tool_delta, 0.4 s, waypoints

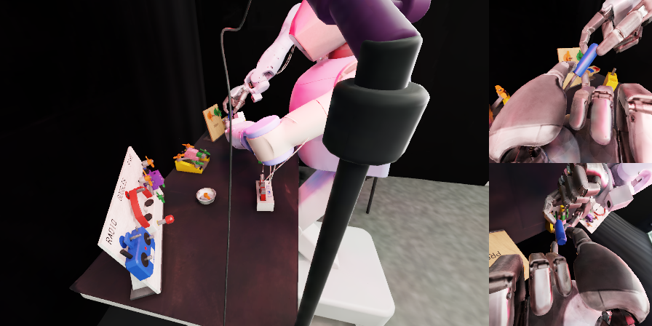R -68 388 1059, -22 74 -64, 77 -26 -57, 34, tips -53 -67 200, -49 -109 200, -28 -75 101, -8 -76 93, 11 -84 84. L -78 423 1026, -40 -33 86, 59 63 51, 20, tips -46 81 193, -45 110 193, -28 79 96, -7 80 91, 13 87 82. Camera 597, 0 55 83, 100 0 0

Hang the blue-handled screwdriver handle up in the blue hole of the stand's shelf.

R500501520500500500502t500499500i500500500m500500500 L500500500500500500484t500500500i500500500
